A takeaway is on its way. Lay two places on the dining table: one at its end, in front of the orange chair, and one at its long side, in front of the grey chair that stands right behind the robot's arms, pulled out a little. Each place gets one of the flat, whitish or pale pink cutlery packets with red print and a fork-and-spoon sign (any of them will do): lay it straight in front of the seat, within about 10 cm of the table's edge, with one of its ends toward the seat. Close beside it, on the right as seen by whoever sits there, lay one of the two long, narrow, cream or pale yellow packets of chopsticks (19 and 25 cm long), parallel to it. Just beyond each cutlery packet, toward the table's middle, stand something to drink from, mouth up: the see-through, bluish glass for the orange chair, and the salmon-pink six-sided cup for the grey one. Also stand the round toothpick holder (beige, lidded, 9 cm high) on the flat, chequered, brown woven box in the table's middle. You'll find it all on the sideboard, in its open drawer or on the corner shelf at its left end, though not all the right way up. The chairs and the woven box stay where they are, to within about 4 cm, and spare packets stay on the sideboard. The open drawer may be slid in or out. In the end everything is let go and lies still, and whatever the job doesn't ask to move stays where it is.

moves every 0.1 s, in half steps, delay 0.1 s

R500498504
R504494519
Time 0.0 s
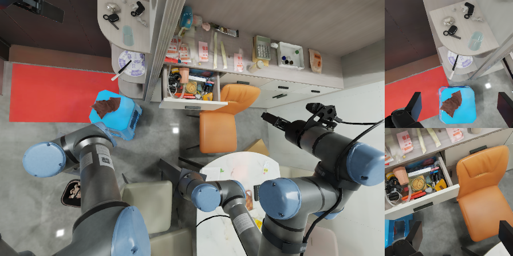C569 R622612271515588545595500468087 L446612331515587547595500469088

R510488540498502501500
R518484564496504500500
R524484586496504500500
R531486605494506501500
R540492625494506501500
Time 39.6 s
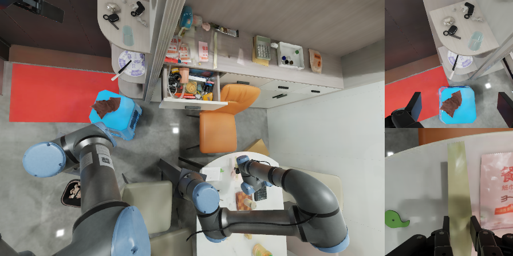C569 R686757196500600505600500502025 L446612331515587547595500469088

hold
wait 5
R500512500
R498524501
R500532500
R500532500
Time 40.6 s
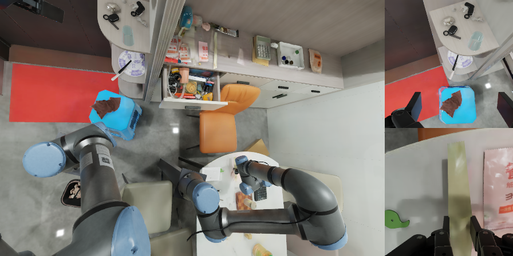C569 R686760196500600505600500502025 L446612331515587547595500469088

R500532500
R500534500
R500528500
R500518500
R500510500
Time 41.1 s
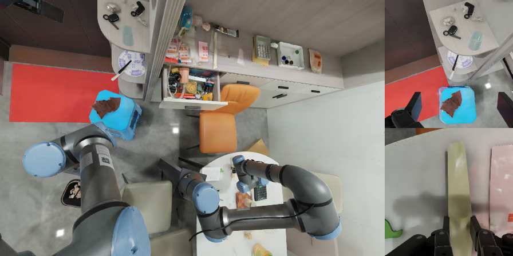C569 R686767196500600505600500502025 L446612331515587547595500469088

R500508500
R500508500
R500506500
hold
R500500500500498500518
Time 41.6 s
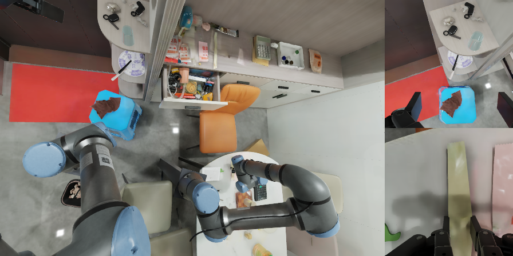C569 R685769196500600505600500502025 L446612331515587547595500469088

R500498500500498500518
R500498500500500500518
R500498500500500500511
R500488500
R500478500
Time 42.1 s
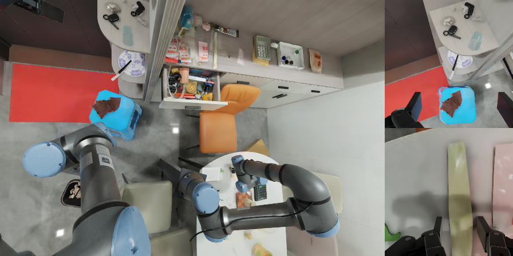C569 R685769196500600505600500502043 L446612331515587547595500469088

R500468500500500500540
R501468502500500500540
R501466502500500500540
R500466500500500500533
R500464500500500500521
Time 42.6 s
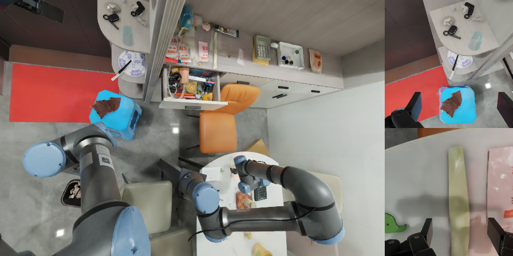C569 R685763196499600505600501502072 L446612331515587547595500469088

R500464500500500500510
R502464499
R500464500
R500476500
R500488500
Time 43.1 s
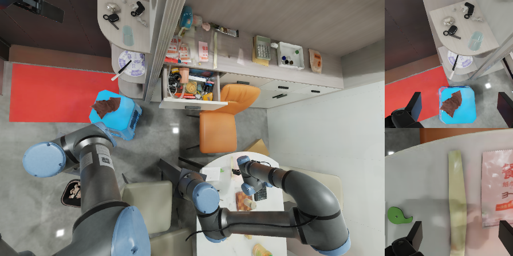C569 R685755196499600505600501502087 L446612331515587547595500469088

hold
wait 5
R508496514
R531490556
R562478619
R581462685
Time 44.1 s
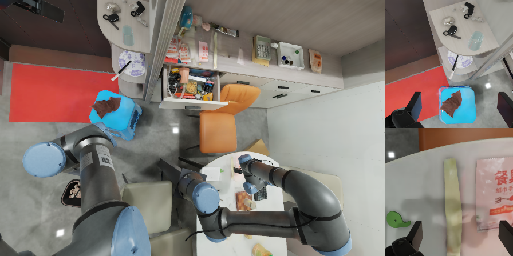C569 R689753202499600505600501502087 L446612331515587547595500469088

R579442740
R561420783499498498500
R531442691
R509432700
R484418722
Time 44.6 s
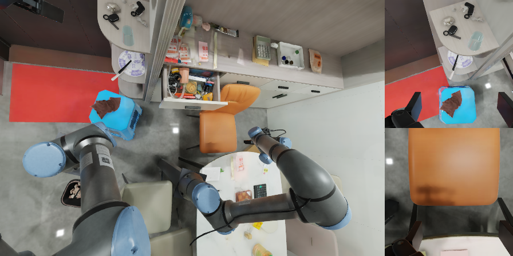C569 R702741250500600505600500503087 L446612331515587547595500469088

R485424700
R464426673
R450422665
R436404695
R450438619498500501500
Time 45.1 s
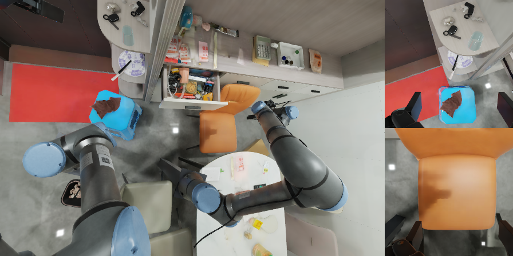C569 R695722296500600504600500503087 L446612331515587547595500469088

R475474552
R494494513
hold
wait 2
R488500523
R454490591
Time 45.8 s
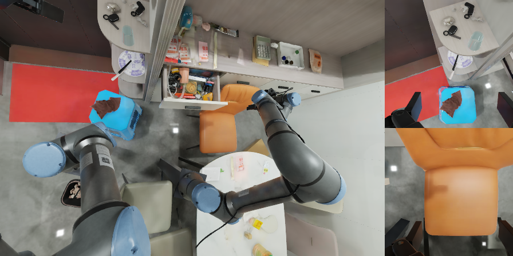C569 R691716306499600504600500503087 L446612331515587547595500469088

R397478681
R328464753500498500500
R369476677
R327470686
R271466701502500499500
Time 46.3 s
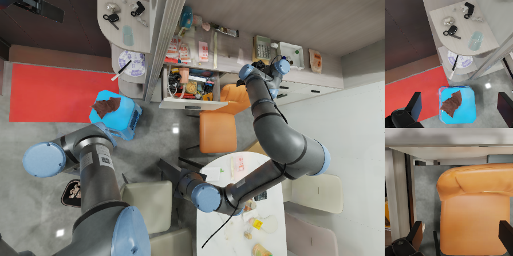C569 R666711344500600504600500504087 L446612331515587547595500469088

R292468679
R285472643
R271472624
R295472609
R341482565
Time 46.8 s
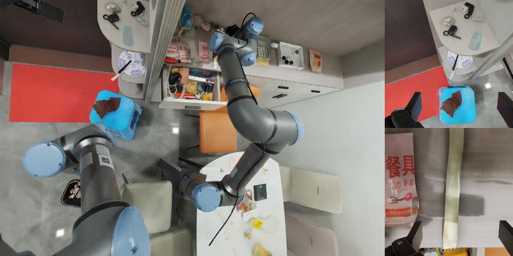C569 R614703382500600505600500504087 L446612331515587547595500469088

R394488538500498500500
R410490533
R478500506
hold
hold
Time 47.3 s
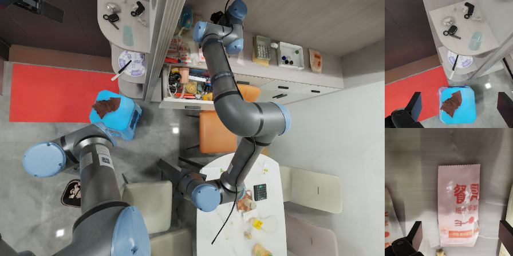C569 R596701389500600505600500505087 L446612331515587547595500469088

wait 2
R500514500
R499526503
R500534504
R500534504
R501534502
R501534502
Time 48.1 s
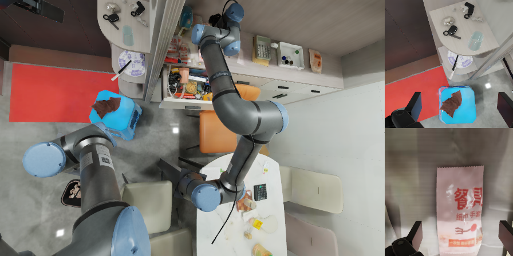C569 R596706390500600505600500505087 L446612331515587547595500469088

R501534502
R500526504
R501520502
R501516502
R500510500
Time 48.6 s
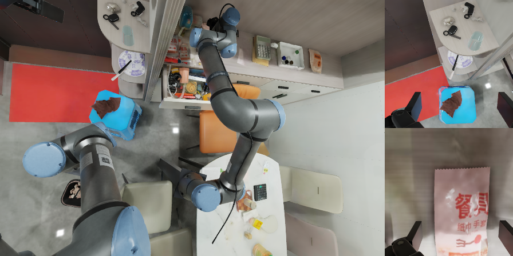C569 R596712390500600505600500505087 L446612331515587547595500469088

R502506499
hold
hold
R500500500500498500460
R500500500500498500460
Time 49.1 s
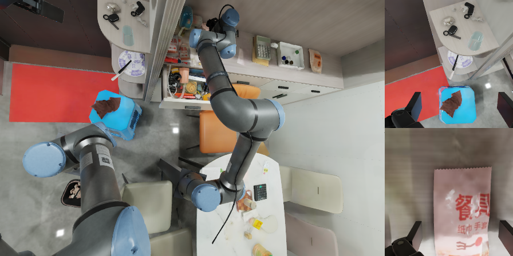C569 R596713390500600505600500505087 L446612331515587547595500469088

R500500500500498500460
R500500500500500500468
R502500499500500500479
R502500499500500500479
R500500500500500500479
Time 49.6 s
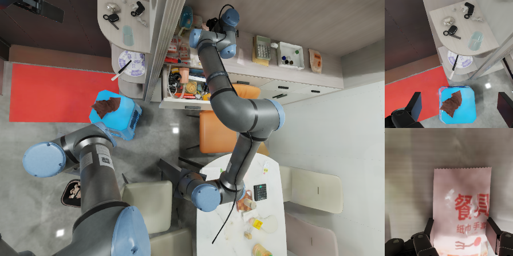C569 R596713390500600505600500506060 L446612331515587547595500469088

hold
R500490496
R499478491
R500468488
R498464489
R498464489
R497464488
R497464488
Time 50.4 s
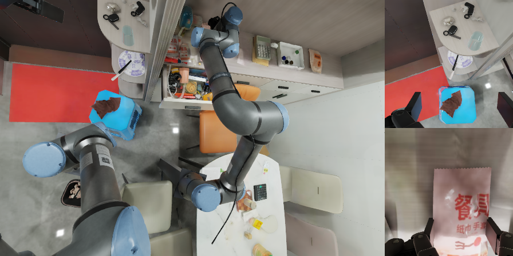C569 R596707388500600505600500506060 L446612331515587547595500469088

R497464488
R498472492
R496484498
R497494499
R497496499
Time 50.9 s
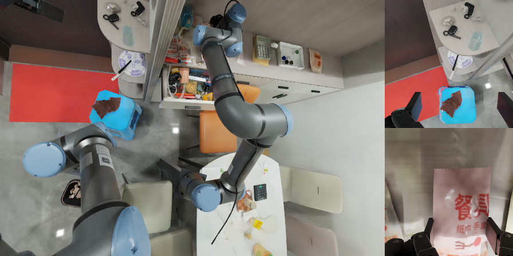C569 R596702386500600505600500506060 L446612331515587547595500469088

R498496501
R498496501
R498494501
R498496501
R498496501
R498496501
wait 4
R508498498
R536498490500504500490
R579500476500508500490
R626500461500514500490
R664500443500518500490
R697500421500522500490
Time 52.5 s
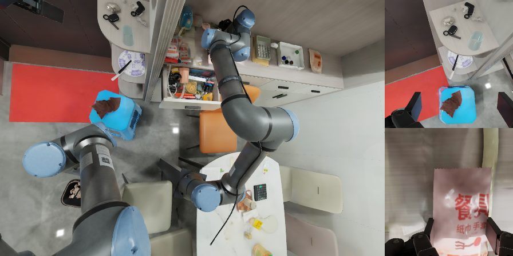C569 R611702381500600505600500500060 L446612331515587547595500469088

R723500394500526500490
R742500363500528500490
R755500330500532500490
R666502381500520500490
R666502360501522502490
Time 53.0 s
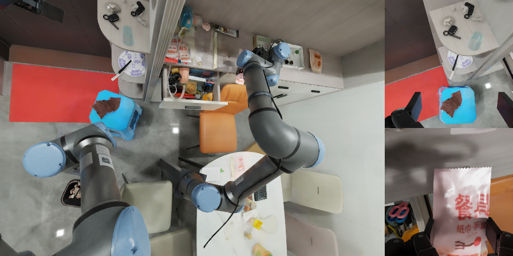C569 R662702353501600504598500479060 L446612331515587547595500469088

R682502318501528502490
R662504335500526500490
R646502316500526500490
R652506271500530500490
R633504291500526500490
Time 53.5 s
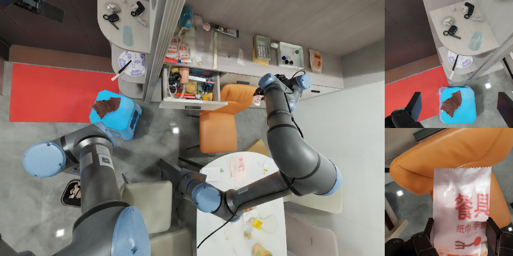C569 R697702317502600504592500461060 L446612331515587547595500469088

R611504281500528500490
R601506238500532500490
R588506262500530500490
R558506259500528500490
R539508224500532500490
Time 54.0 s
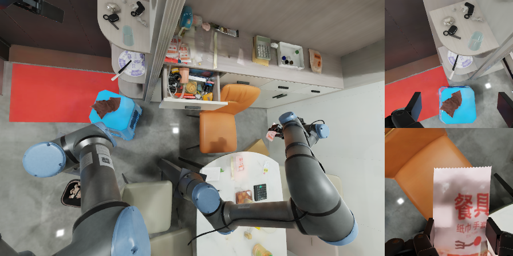C569 R722703263503600504581500441060 L446612331515587547595500469088

R532508254500528500490
R502508263500528500490
R474512236500534500490
R473510262500530500490
R449508283502528499490
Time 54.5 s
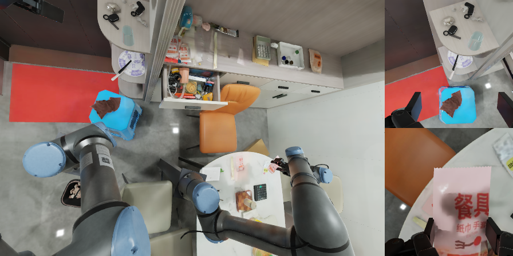C569 R725705209503600503565500424060 L446612331515587547595500469088

R419512269500532500490
R426510292500530500490
R409510319500528500490
R381512310500530500490
R324518258500540500490
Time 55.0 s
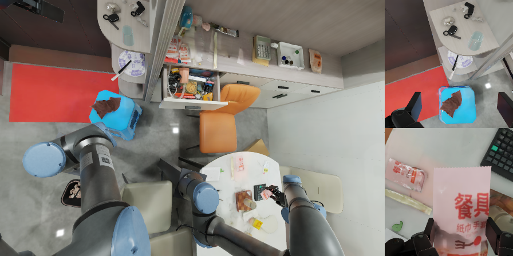C569 R711707165504600502548500412060 L446612331515587547595500469088

R317518297500538500490
R312518331500536500490
R315518364500534500490
R323516392502532499490
R337516419502528499490
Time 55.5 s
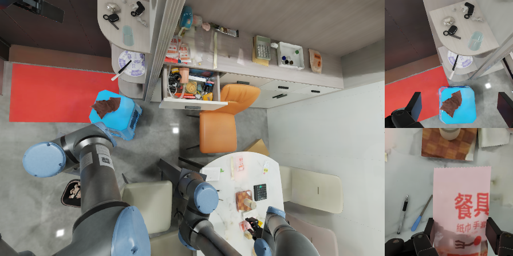C569 R666711117505600501517500401060 L446612331515587547595500469088

R354514441500524500490
R376512460500520500490
R399510472500516500490
R427508483500512500490
R457506491500508500490
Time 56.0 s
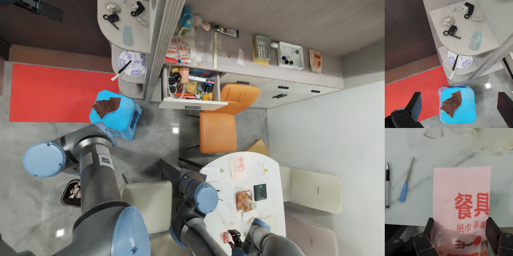C569 R637713106505600500500500400060 L446612331515587547595500469088

R481502495
R495500499
hold
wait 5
R502512499
R508538493
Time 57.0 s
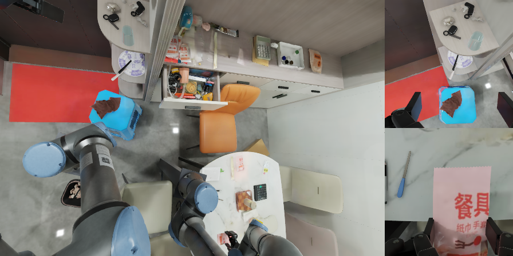C569 R633714105505600500498500400060 L446612331515587547595500469088

R514576489
R515612486
R511636491
R502646496
R491644505
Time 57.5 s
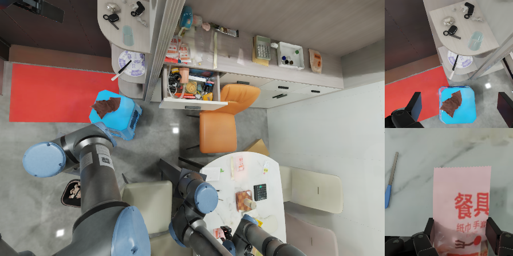C569 R636731103505600500497500400060 L446612331515587547595500469088

R484630512
R480604514
R486566511
R493530504
R498508501
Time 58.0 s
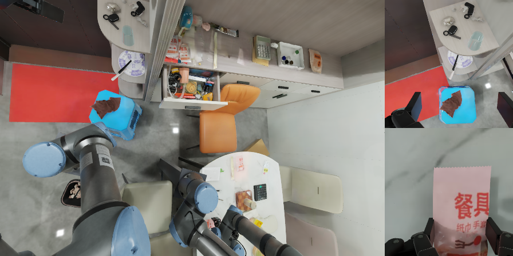C569 R633758105505600500497500400060 L446612331515587547595500469088

hold
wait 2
R500512500
R498524501
R498534501
R498534501
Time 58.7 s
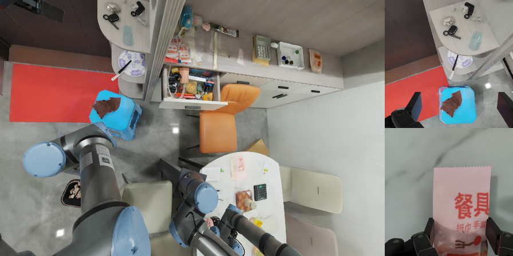C569 R633762105505600500497500400060 L446612331515587547595500469088

R500532500
R499532498
R499526498
R500518500
R500510500
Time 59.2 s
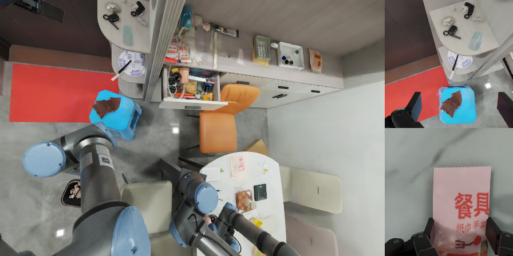C569 R633768105505600500498500400060 L446612331515587547595500469088

R500510500
R500510500
R500506500
hold
R500500500500498500527
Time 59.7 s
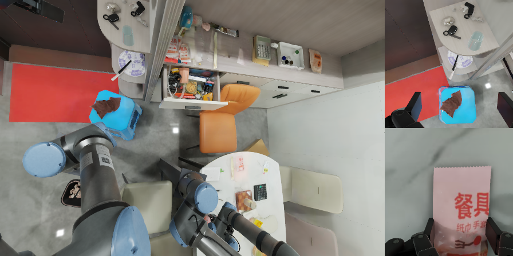C569 R632770105505600500497500400060 L446612331515587547595500469088

R500500500500498500527
R500498500500498500527
R500498500500500500520
R500486500500500500508
R502476499
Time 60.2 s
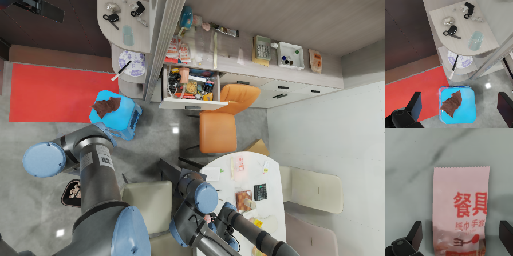C569 R632770105505600500498500400087 L446612331515587547595500469088

R502466499
R500466500
R500464500
R500466500
R502466499
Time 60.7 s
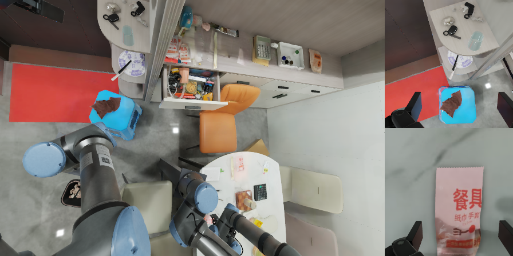C569 R632763105505600500498500400087 L446612331515587547595500469088

R500466500
R500476500
R500488500
hold
hold
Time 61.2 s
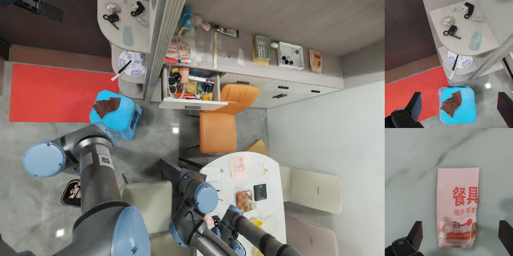C569 R633758105505600500498500400087 L446612331515587547595500469088

hold
R512494504
R544482518500492500500
R588466541499484498500
R629448567499474498500
R652432597499470498500
R661420627500464500500
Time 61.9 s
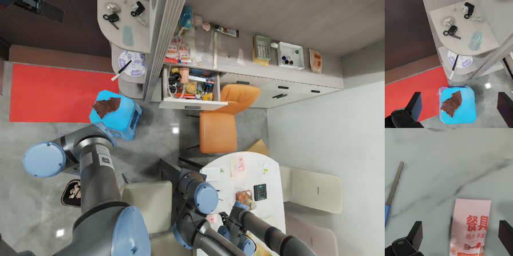C569 R649751114505600500509500400087 L446612331515587547595500469088

R653412653499464498500
R636410668499464498500
R611414669499466498500
R584422655502470499500
R555438626502476499500
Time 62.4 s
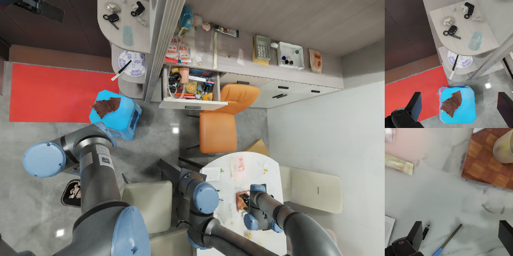C569 R678734145506600501534499406087 L446612331515587547595500469088

R529460583502486499500
R512482539499494498500
R503496510
hold
hold
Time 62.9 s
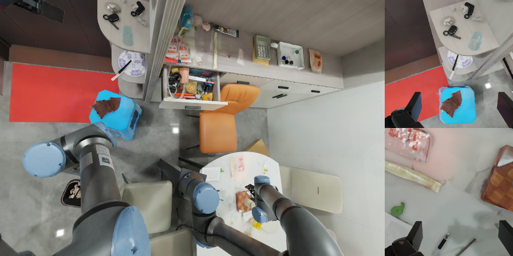C569 R685726162506600502544499410087 L446612331515587547595500469088

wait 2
R507500508500498500500
R531496533500494500500
R564492571500486500500
R596488617500480500500
R614484662500474500500
R624480713500470500500
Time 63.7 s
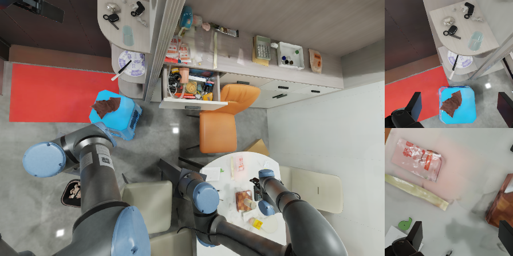C569 R698724177507600503552499414087 L446612331515587547595500469088

R617476761502464499500
R599474807502462499500
R556482709502474499500
R531480734500472500500
R505476784500466500500
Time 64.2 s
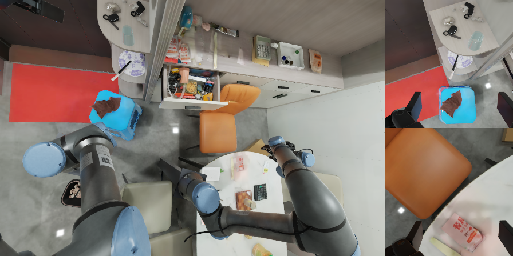C569 R719719231506600506571499430087 L446612331515587547595500469088

R501476758502470499500
R465478759502472499500
R423472799502466499500
R431474768500470500500
R394476755500470500500
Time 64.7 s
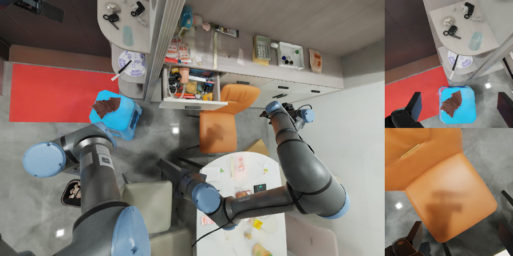C569 R715713289506600508585499448087 L446612331515587547595500469088

R350474770500468500500
R364474743502470499500
R343478712500474500500
R304476714500472500500
R323478691502474499500
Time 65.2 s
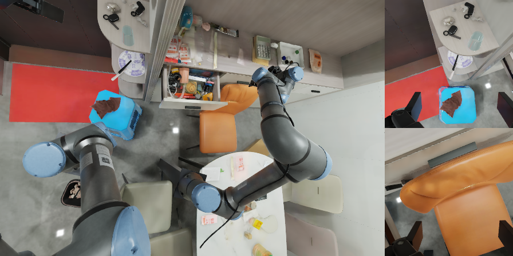C569 R689708341504599509595499468087 L446612331515587547595500469088

R323482651503476501500
R308482639501476502500
R328480625501480502500
R346488593500482500500
R354488576500484500500
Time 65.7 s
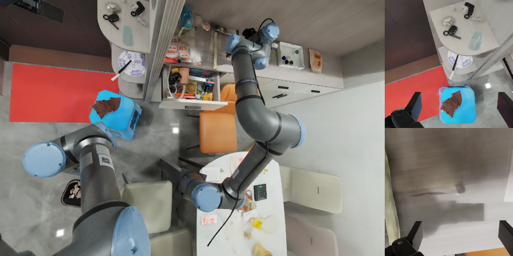C569 R642702383501599512599500489087 L446612331515587547595500469088

R332484585500482500500
R397492546500490500500
R455500518
R489502504
hold
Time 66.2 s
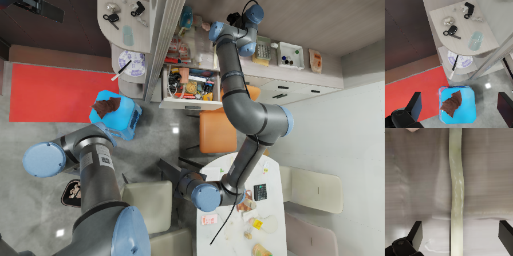C569 R618699395500599512600500498087 L446612331515587547595500469088

hold
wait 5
R500510507500500500467
R499520514500500500467
R500526519500500500467
R500526519500500500482
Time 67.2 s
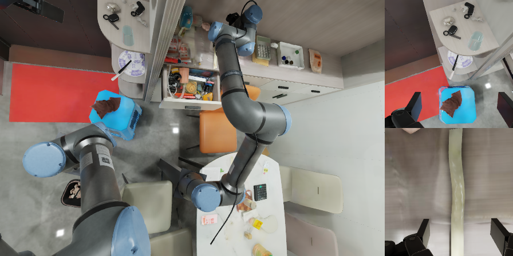C569 R618702397500599512600500498065 L446612331515587547595500469088

R500522519
R500526512
R499530503
R500534500
R500526500
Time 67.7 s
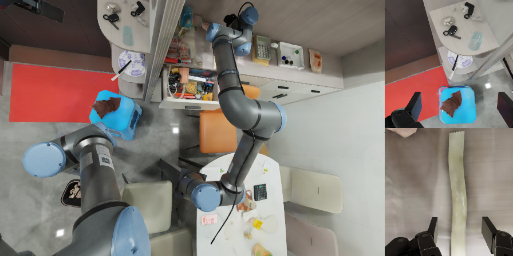C569 R618707400500599512600500498054 L446612331515587547595500469088

R498518501
R499514498
R499512498
R500506500
hold
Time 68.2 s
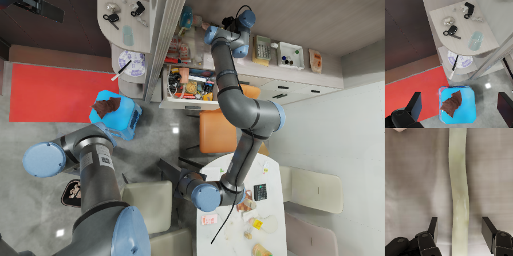C569 R618711399500599512600500498054 L446612331515587547595500469088

hold
R500500500500500500460
R500500500500500500460
R500500500500500500460
R500500500500500500461
